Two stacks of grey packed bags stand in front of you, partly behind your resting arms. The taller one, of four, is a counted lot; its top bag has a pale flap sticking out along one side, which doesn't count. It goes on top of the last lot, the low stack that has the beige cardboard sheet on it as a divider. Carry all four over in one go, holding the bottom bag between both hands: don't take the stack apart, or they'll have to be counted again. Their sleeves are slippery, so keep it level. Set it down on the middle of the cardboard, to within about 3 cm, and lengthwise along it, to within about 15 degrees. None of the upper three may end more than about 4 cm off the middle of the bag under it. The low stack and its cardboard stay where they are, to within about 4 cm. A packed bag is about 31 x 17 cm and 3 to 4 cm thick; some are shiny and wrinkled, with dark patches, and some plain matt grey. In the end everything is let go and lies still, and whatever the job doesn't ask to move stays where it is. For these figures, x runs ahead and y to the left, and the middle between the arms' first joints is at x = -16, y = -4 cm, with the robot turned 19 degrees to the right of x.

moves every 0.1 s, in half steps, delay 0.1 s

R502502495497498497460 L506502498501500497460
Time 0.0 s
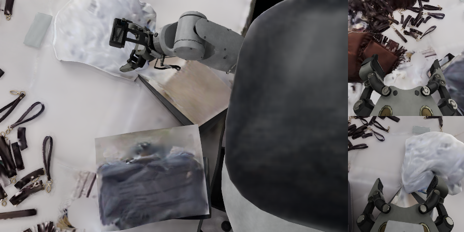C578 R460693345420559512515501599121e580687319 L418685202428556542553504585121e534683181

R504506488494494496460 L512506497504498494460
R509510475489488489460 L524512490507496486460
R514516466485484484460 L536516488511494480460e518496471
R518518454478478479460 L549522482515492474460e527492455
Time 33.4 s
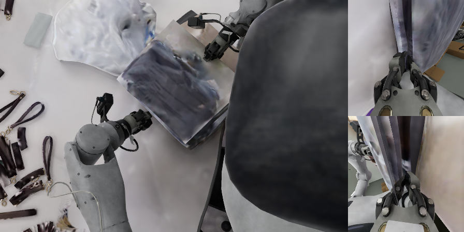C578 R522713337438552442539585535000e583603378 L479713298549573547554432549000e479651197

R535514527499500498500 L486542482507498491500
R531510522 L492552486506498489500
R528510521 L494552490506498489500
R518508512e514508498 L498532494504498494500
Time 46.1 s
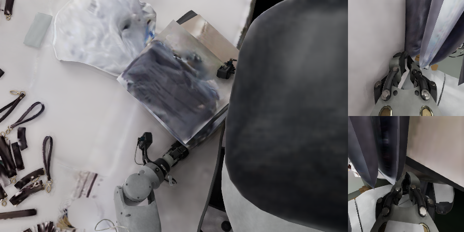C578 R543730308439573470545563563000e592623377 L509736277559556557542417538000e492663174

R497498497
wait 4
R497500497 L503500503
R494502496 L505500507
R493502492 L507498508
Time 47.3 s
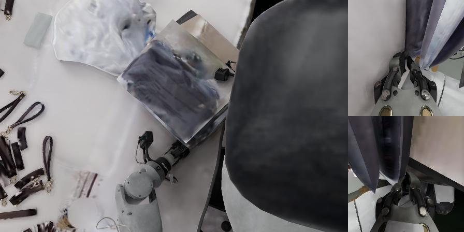C578 R542731306440574470546563563000e591625377 L510736278559557557542418539000e492664175

R491496493 L509494507
R491494493 L511494506
R491494493 L512494508
R491494493 L512494508
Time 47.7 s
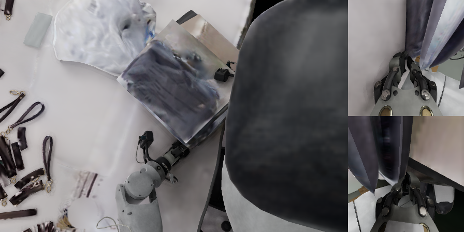C578 R542731306440574470546562563000e591625377 L510737278558558557542418540000e492664175

R491494493 L512494508
R491494493 L512494508
R491494493 L512494508
R491494493 L511494506
R491494493 L511494506
R491494493 L512494508
R491494493 L512494508
R491494493 L511494506
R491494493 L511494506
R487494490 L513492510
R487494488 L515492511
R484494487 L516492513
R481492486496500506500 L516492513
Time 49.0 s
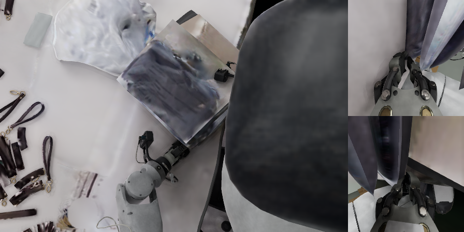C578 R542731306441575471546562564000e591626377 L510737278558558557542419540000e492664175

R481492484496500506500 L515490511
R476490479496498506500 L514490507
R473488476496498506500 L510490504
R469486472496500506500 L504490500
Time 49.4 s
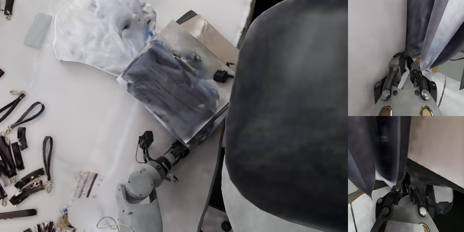C578 R542732306441575471547561564000e590627377 L509737278558558557542419540000e492664174

R468484468494500507500 L504490498
R464484465492498507500 L500490496
R462488464494498507500 L498490494
R460490465494498507500 L497490493
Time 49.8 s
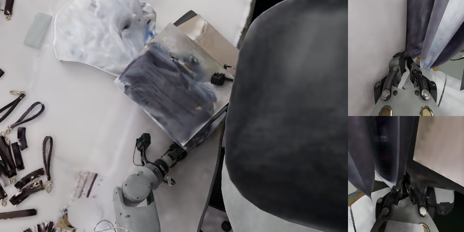C578 R540733304441576472547561564000e589629377 L507737276558559557543419540000e492663174

R462490464494500507500 L497488493
R462490464494500507500 L497488493
R462490464494498507500 L498488494
R460492466494498507500 L498488496505502496500
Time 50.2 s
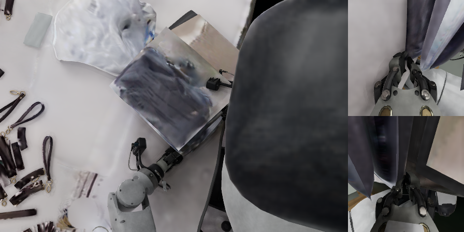C578 R536734300441576472547560564000e587635376 L503737272558559557543419540000e491662172

R462492466494500507500 L498488494505502496500
R462490466494500507500 L498488494
R462490466495498509500 L496488495
R460490466495498509500 L496488495
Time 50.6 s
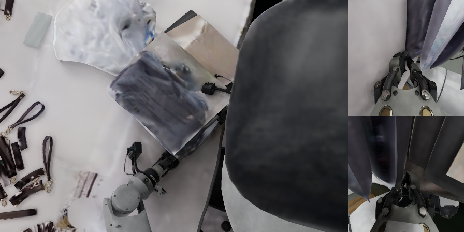C578 R533736297442576471547561564000e585639375 L500737269558559557542419540000e491661170

R460490466494500507500 L496490495
R458488465494500507500 L496490495
R458486465495500509500 L496488495
R456480466495500509500 L496488495
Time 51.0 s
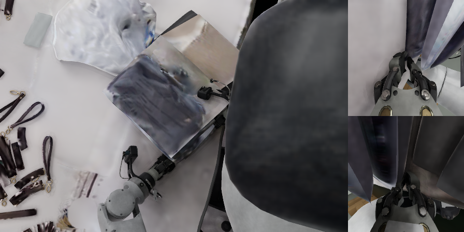C578 R530738294442576471548560564000e582644374 L497737266558558557542419540000e490660169

R447478459494500511500e484534487 L494492496
R452480461494500511500 L497494499
R459478467493500509500e490522491 L511490506
R460480465493498509500 L505492502
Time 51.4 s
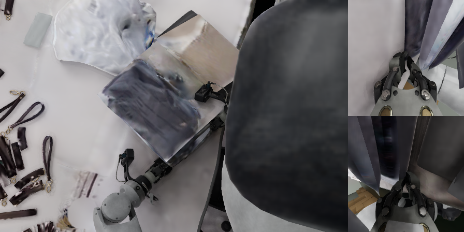C578 R528738293442577472548560564000e581646374 L495736264558558557542418540000e490659169

R442476452492498512500e483536485 L503494501
R436478448492498512500e480542482 L503496501
R500500500500500500500 L500500500
R500500500500500500500 L500500500
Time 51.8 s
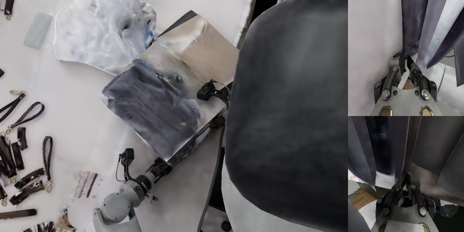C578 R530738294444578473549558565000e582644374 L495735264559557558542418538000e490659169

R506500504
R510502509
R505502502
R503502501
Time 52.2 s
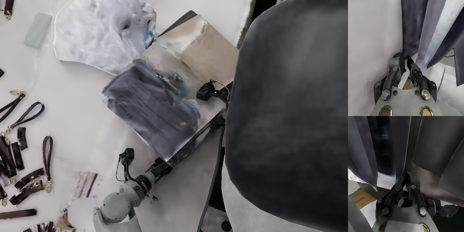C578 R530738294444578473549558565000e582644374 L495735264559556557542417538000e490659169

hold
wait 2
R500498500498500501500
R498494501495500504500
R497490499491498506500 L500502500
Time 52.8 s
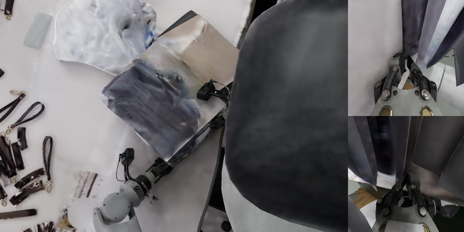C578 R530737294443578472549559564000e582644374 L495735264560556557541417538000e490659169

R498490501490498506500 L500502500498498501500
R497494503493500505500
R497496503495500504500
R496494500495498504500 L502502499
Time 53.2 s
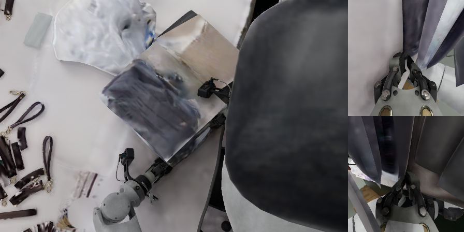C578 R530736294441574468547564561000e583641375 L495735264559557557541418539000e490659169

R499496503
hold
hold
hold
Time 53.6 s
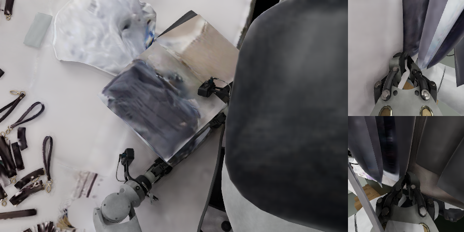C578 R529735294440572466545566560000e584640375 L495736264559557558541418539000e490659169

hold
R496500495 L503500503
R493500494 L506500504
R490500491 L507500506
R488500492 L507500506
R488500492 L507500508
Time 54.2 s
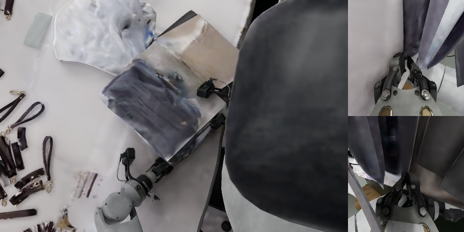C578 R529735293440572466545566560000e583641375 L495736265559557557541418539000e490659169

R489500494 L507498508
R489500494 L508498510
R491498493 L507498508
R491498493 L507498508
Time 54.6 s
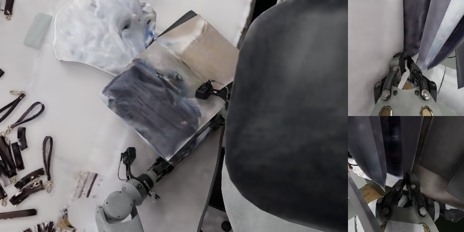C578 R528736292441573466545565561000e582642375 L496736265558558557542418540000e490659169

R489496494 L510496509
R489496494 L510496509
R491496493 L510494509
R491496493 L510494509
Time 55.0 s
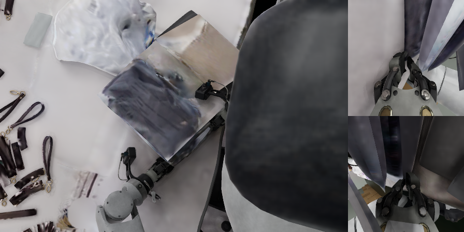C578 R527736292441573466546565561000e582643374 L496736265558558557542419540000e490659169

R491496493 L510494509
R491496493 L510494509
R491496495 L510494509
R491496495 L510494509
R491496493 L510494509
R491496495 L510494509
R489496494 L509494507
R488496492 L507494506
R485496489 L506494504
R481496486 L503494501
R481496486 L500494500
R500500500500500500500 L500500500500500500500
R500500500 L500500500
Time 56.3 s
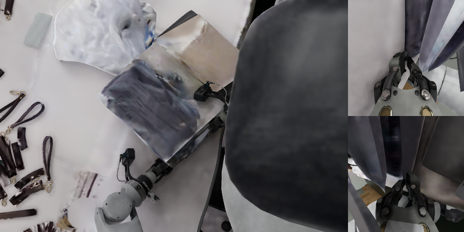C578 R527736291441573466546565561000e581644374 L495737264558558557542419541000e490659169

hold
hold
hold
R500500500498500501500 L500498500
R502500504496500500500
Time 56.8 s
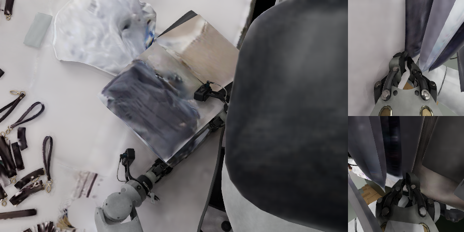C578 R527736291441573466546565561000e582644374 L495737264558558557542419541000e490659169

R503500507494500500500 L497498499500502500500
R504500509494500500500 L497498497
R505502511494500500500 L495498498499502503500
R507504512493500499500 L492500497
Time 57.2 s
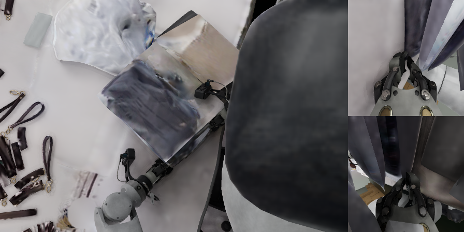C578 R527735291441571462545568557000e583642375 L495736264558558557542419540000e490659169

R505510511 L492500497
R501512508497500497500 L495502498497500503500
R501510502 L495502498
R499508503497500499500 L495500498
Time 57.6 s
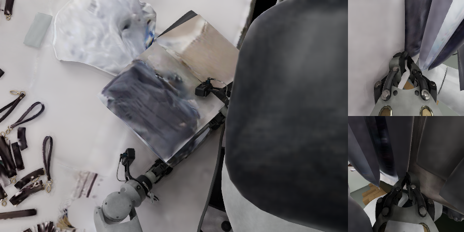C578 R528737293442571459546570555000e583640375 L495736264558559556543419540000e489659169

R496504502 L495500498
hold
hold
hold
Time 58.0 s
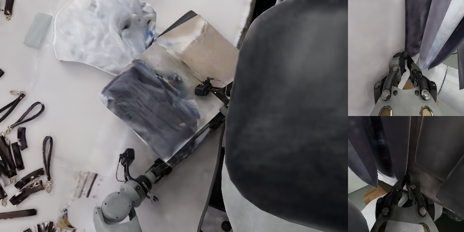C578 R528738293442571459547570554000e583640375 L494736264558560556544420541000e489659168

hold
R497500497 L503500503
R496500495 L504500505
R493498494 L507500506
R493496494 L509500507
R493496494 L511498506
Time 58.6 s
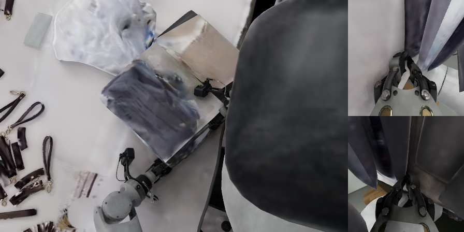C578 R528738292443571459547569555000e583641375 L494736264557560556544420541000e489659168

R493494494 L512498508
R491492493 L512496508
R491490493 L512496508
R490490491 L514494507
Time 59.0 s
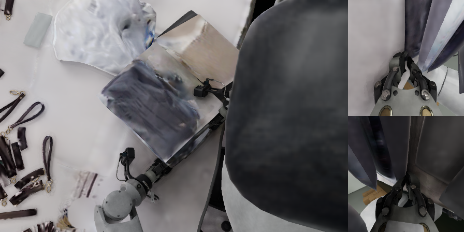C578 R528738292443572459547569555000e583641375 L494737264557561555544421542000e489658168

R490490491 L512494508
R490490491 L512494508
R490490491 L514494507
R490490491 L514494507
R490490491 L514494507
R490490491 L514494507
R490490491 L514494507
R490490491 L514494507
R490490491 L514494507
R490490491 L514494507
R490490491 L514494507
R490490491 L514494507
R490488491 L514494507
R487486488 L517494510
R483484485 L520492513
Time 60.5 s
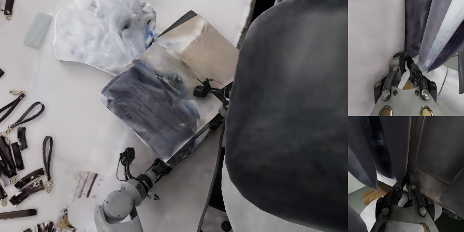C578 R528738292444572460548568555000e582641375 L495736264556562555545421543000e489658168

R480482482 L522492517
R476480479496500506500 L525490518
R476478477496500506500 L525488520
R476476477494500507500 L527486519503504497500
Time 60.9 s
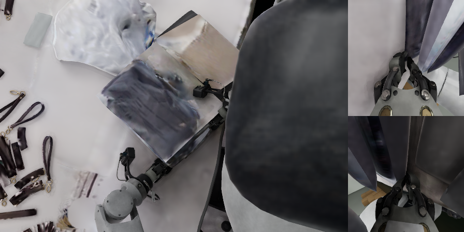C578 R528738292445574461549567556000e582641375 L495737265555563555545422544000e489658168

R476474479494500507500 L527484519505504496500
R476472479493500509500 L527482519507504495500
R476470477493500509500 L528482521507504495500
R476466477493500509500 L528480521507504495500
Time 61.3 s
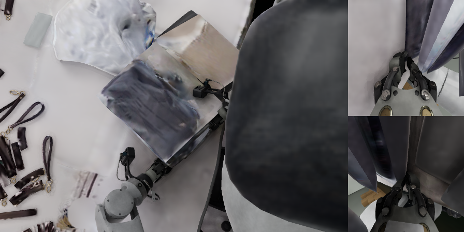C578 R528738292445574461550566556000e582642375 L494737265555563554545423545000e489658168

R476464477492500507500 L531476522507504495500
R476464477492498507500 L531476522507504495500
R475464476493498509500 L528476521507504495500
R475464476493500509500 L528476521507504495500
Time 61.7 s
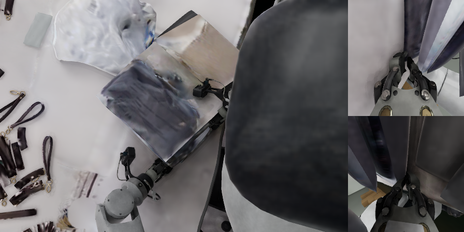C578 R528737293445574462550566556000e582641375 L495736265555564554545423545000e489658167

R475464476493500509500 L529478523509504494500
R475466476493498509500 L529480523509504494500
R475468476491498510500 L529480523509504494500
R474468474491498510500 L529482523507504495500
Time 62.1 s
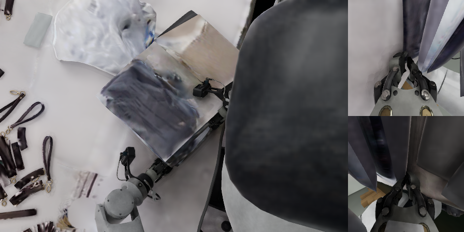C578 R528737293445575462550566557000e583640375 L495735265555564554545423545000e489657167

R474470474491500510500 L529482523507504495500
R474470474493500509500 L529482523507504495500
R474470474493498509500 L529482523509504494500
R474470474491498510500 L529482523509506494500
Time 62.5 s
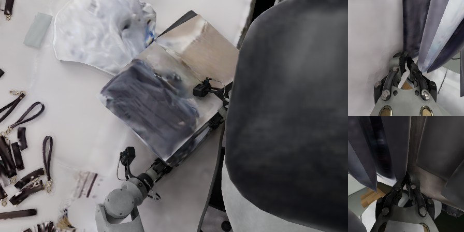C578 R528737293445575463550565557000e583640375 L495735265554564554545423545000e489657167

R473470472491498510500 L528482521509506494500
R473470472491498510500 L528482521507504495500
R474470474491498510500 L531484522507504495500
R474470474491498510500 L531484522507504495500
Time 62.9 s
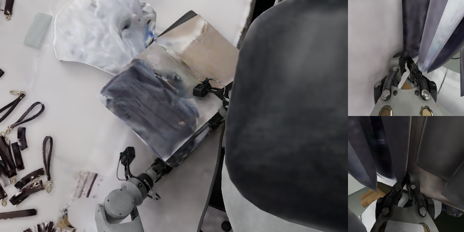C578 R528736293445575462550566557000e583640375 L495735265554564554545423545000e489657167

R474470474490500508500 L529484523507504495500
R473470472490498508500 L528482521509504494500
R473470470491498510500 L529482518509504494500
R469470467493498509500 L528482515507504495500
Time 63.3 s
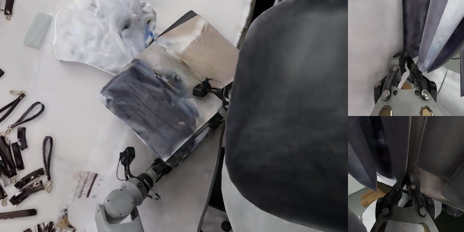C578 R528736293445575462550566556000e582640375 L495735265554564554545423545000e489657167

R466470464493496509500 L526484511506502493500
R465468462491496510500 L525484509508502493500
R465468462491496510500 L525482509509502494500
R465470462491496510500 L527484508507502495500
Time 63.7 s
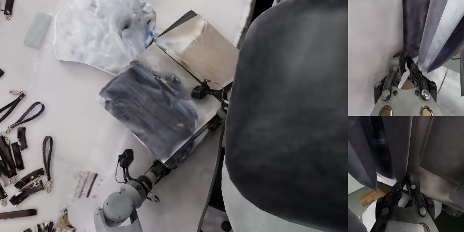C578 R527736291446575461549565557000e582642375 L493735263553564555545423546000e489657165

R463470463491496510500 L527484508506502493500
R464470465491496510500 L527484508506502493500
R464468465491496510500 L527484508508502493500
R464470465493496509500 L527484508508502493500
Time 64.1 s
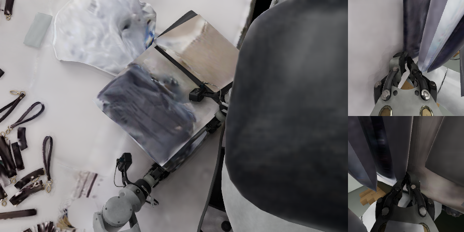C578 R525736289447575460548566558000e580643375 L492735261552564556544423547000e490656163

R464470465493496509500 L527484508508502493500
R463468463491496510500 L527484508507502495500
R464468465491496510500 L527484508507502495500
R464470465491496510500 L527484508506502493500
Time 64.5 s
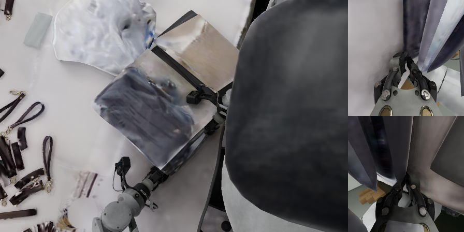C578 R524736287448575459547565559000e579645374 L491735258551564557543423547000e490655161

R464470465491496510500 L528484510508502493500
R464470465491496510500 L528484510508502493500
R464468465493496509500 L528484510509502494500
R464468465493498509500 L528484510509502494500
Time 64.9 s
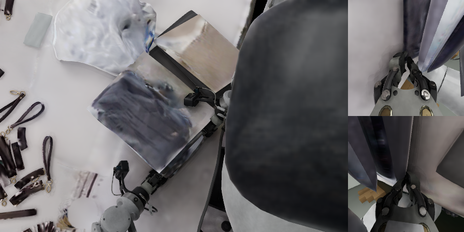C578 R522736286448574458546566560000e578646374 L490735256550564558542423548000e491655159

R465468462491498510500 L528484510508502493500
R465468462491496510500 L526484511508502493500
R463468463491496510500 L526484511509502494500
R464468465491496510500 L526484511509502494500
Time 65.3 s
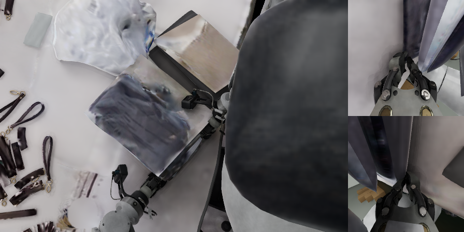C578 R520736284449575457545565561000e576648373 L489735253549564559541423549000e492654157

R466466464491496510500 L526482511506502493500
R466466464491496510500 L526482511506502493500
R465468462491496510500 L526484511509502494500
R465468462491496510500 L526484511509502494500
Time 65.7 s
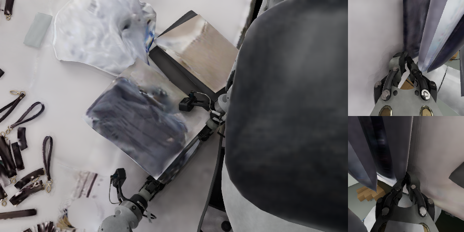C578 R519736282450575456544566561000e575649373 L488734251547564560541423550000e492653155

R468468463491496510500 L528484510508502493500
R468468463491496510500 L526484511508502493500
R468468463490496508500 L526484511509502494500
R469468467492496507500 L528484517509504494500
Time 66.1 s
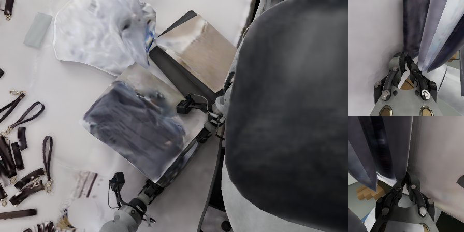C578 R517736280451574455543566562000e573650372 L487734249546564561540423551000e493652154

R472468468493498509500 L529484518509504494500
R472468468491498510500 L527484519508504493500
R475468469491498510500 L528484521508504493500
R475468471490498508500 L529484523507504495500
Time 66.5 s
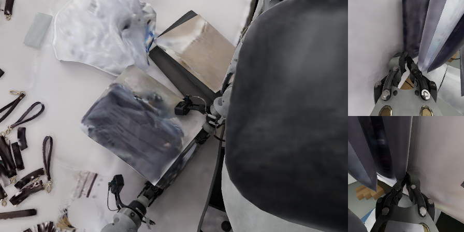C578 R516736279451575455542565563000e572651372 L486734247546564561539423551000e493652153

R476468473490498508500 L529484523507504495500
R478468472491498510500 L529484523509504494500
R479468474491498510500 L529484525509506494500
R479468474491498510500 L529486525509506494500
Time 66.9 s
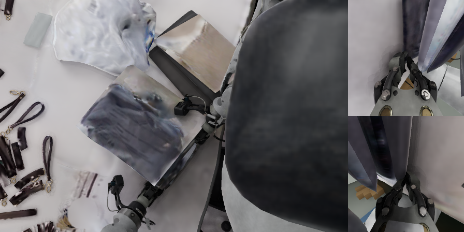C578 R516736279451575455542566563000e572651372 L486734247546564561539423551000e494651152

R479468474490500508500 L529486525509504494500
R479468474490500508500 L529486525509504494500
R479468474491498510500 L529486525509504494500
R479468474491498510500 L529484525509504494500
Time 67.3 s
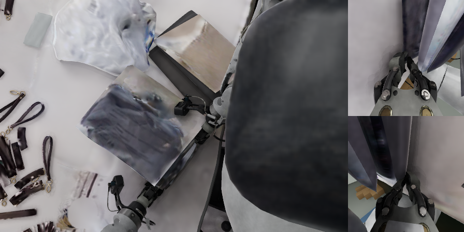C578 R516736279451575455542566563000e572651372 L486734247546564562539423551000e494651152

R479468474490498508500 L529484525507506495500
R481468473490500508500 L529484525506506493500
R481468473490500508500 L529484525509506494500e507514506
R481470473491500510500 L529486525509504494500e507514506
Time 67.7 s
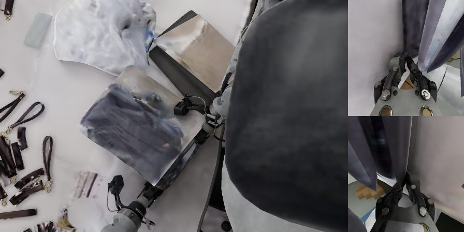C578 R516736279451574455542566563000e572651372 L486734247546564561539423551000e494651152

R481470473492498507500 L530486527509504494500
R481470473492498507500 L529486525507504495500
R481470473490498508500 L529486525507504495500
R481468473490498508500 L529486525509506494500
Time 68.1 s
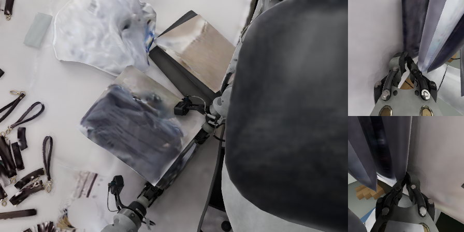C578 R516736279451575455542566563000e572651372 L486734247546564562539423551000e494652152

R481468473490498508500 L529486525509506494500
R480468472491498510500 L529486523509504494500
R480468472491498510500 L529486523507504495500
R478468468490496508500 L529486518507502495500
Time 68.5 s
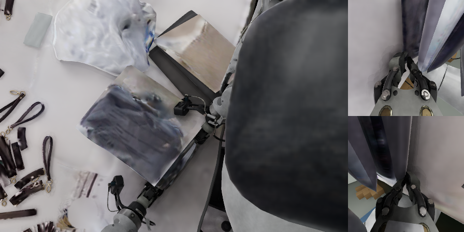C578 R516736279451574455542566563000e572651372 L486734247546564562539423551000e494652152

R477470464490496508500 L529486514509502494500
R476470462492496507500 L530486509508502493500
R475468460492494507500 L530486509506500493500
R476468462491494510500 L529486512507500495500
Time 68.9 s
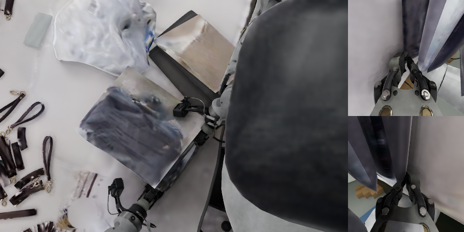C578 R515736278452575454541565564000e571652371 L486734245545564562538423552000e495651151

R476468462491494510500 L529486512509500494500
R475468460490494508500 L531486511509502494500
R477468460490494508500 L531484511509502494500
R475470460490496508500 L529484512509500494500
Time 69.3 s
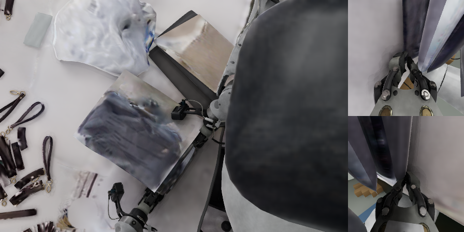C578 R514736276453575453539566565000e570652371 L486735243543564563537423553000e496650148

R475470460490496508500 L529484512509500494500
R478468461490494508500 L529484514509502494500
R478468461490494508500 L530484516509502494500
R475468460492494507500 L529484514509500494500
